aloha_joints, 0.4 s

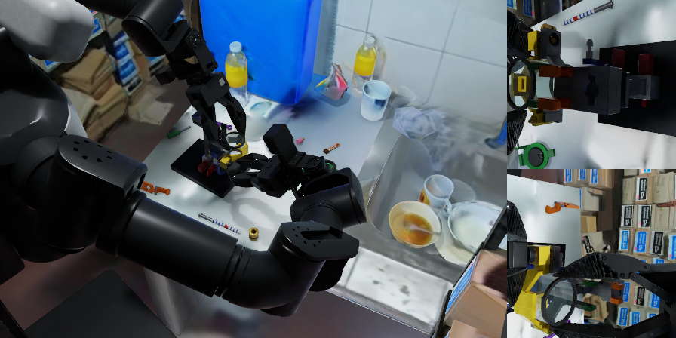R joints -62 -59 88 -88 -45 -18 55, 401 -98 129, -11 88 -46, 98 16 8, 26. L joints -85 30 -86 -102 -109 -60 13, 442 -55 157, 9 -49 -86, 98 18 0, 52. Camera -143 -708 1068, 46 46 -76, 71 -70 0
[-1.490, 0.521, -1.498, -1.781, -1.899, -1.048, 0.220, 0.56, -1.080, -1.022, 1.543, -1.533, -0.781, -0.311, 0.964, 0.28]

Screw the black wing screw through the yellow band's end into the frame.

[-1.493, 0.540, -1.510, -1.792, -1.924, -1.019, 0.256, 0.11, -1.057, -1.015, 1.539, -1.500, -0.802, -0.354, 0.972, 0.00]
